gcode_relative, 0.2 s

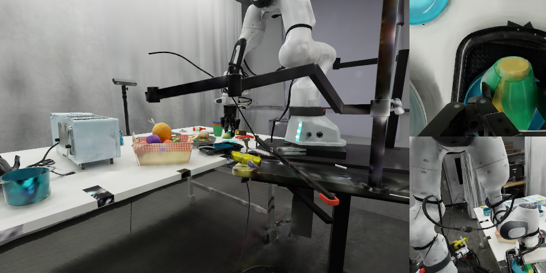R 379 -187 87, 0 1 -100, -89 46 1, 46. Camera -40 1002 310, 43 -89 -19, -90 -43 0

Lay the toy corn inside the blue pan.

G91 G1 X8.9 Y23.1 Z2.4 A0.0 B0.0 C0.0 S6.2
